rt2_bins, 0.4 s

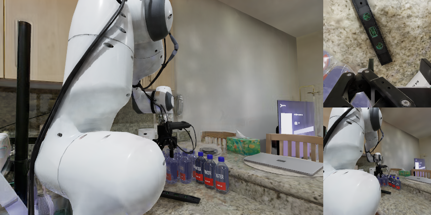R 435 344 195, 0 -3 -100, -100 -5 0, 72. Camera -79 -286 417, 62 79 3, 79 -62 -3

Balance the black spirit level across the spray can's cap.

0 143 114 75 128 128 172 46
